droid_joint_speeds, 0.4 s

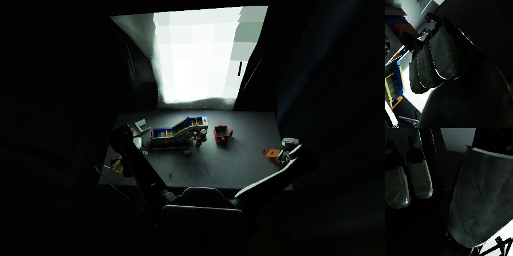R joints -77 -32 61 -105 -32 92, 382 -502 102, 7 10 -99, -82 57 0, 87, tips 26 127 75, 26 15 83, 27 73 8, 43 70 -3, 56 69 -17. L joints 98 -40 37 -54 -89 49, 330 363 104, 42 -47 -77, 88 43 22, 34, tips 26 -99 80, 27 -38 83, 22 -72 16, 38 -71 6, 54 -70 -5. Camera -198 31 1221, 54 4 -84, 9 -100 2

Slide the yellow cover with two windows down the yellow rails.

[0.02, 0.00, -0.01, 0.02, 0.01, -0.03, 0.03, 0.000, 0.000, 0.000, 0.000, 0.000, 0.000, 0.000, 0.000, 0.000, 0.000, 0.000, 0.000, 0.000, 0.000, 0.000, 0.06, 0.02, 0.00, -0.61, 0.30, -0.15, 0.57, 0.000, 0.000, 0.000, 0.000, 0.002, 0.001, 0.000, 0.000, 0.000, 0.000, 0.000, 0.000, 0.000, 0.000, 0.000]
